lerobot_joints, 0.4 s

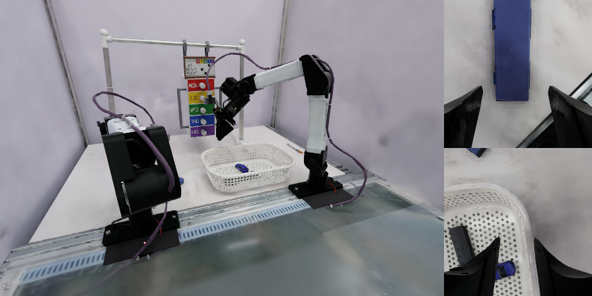R joints 34 97 77 -39 -36 -34, 280 -15 152, 3 73 -69, 98 -14 -11, 38. L joints 12 32 27 -60 35 51, 134 257 78, 45 -50 -75, -73 -68 2, 74. Camera -499 243 456, 86 -30 -40, -33 -94 0
{"right_j1.pos": 34.2, "right_j2.pos": 96.5, "right_j3.pos": 77.3, "right_j4.pos": -38.7, "right_j5.pos": -36.0, "right_j6.pos": -34.4, "right_grip.pos": 42, "left_j1.pos": 12.0, "left_j2.pos": 32.5, "left_j3.pos": 26.9, "left_j4.pos": -60.1, "left_j5.pos": 35.3, "left_j6.pos": 51.0, "left_grip.pos": 83}

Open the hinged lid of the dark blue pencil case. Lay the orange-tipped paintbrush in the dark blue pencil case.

{"right_j1.pos": 26.0, "right_j2.pos": 85.1, "right_j3.pos": 68.2, "right_j4.pos": -40.3, "right_j5.pos": -30.3, "right_j6.pos": -30.5, "right_grip.pos": 42, "left_j1.pos": 11.9, "left_j2.pos": 32.5, "left_j3.pos": 26.6, "left_j4.pos": -58.5, "left_j5.pos": 34.6, "left_j6.pos": 50.7, "left_grip.pos": 84}
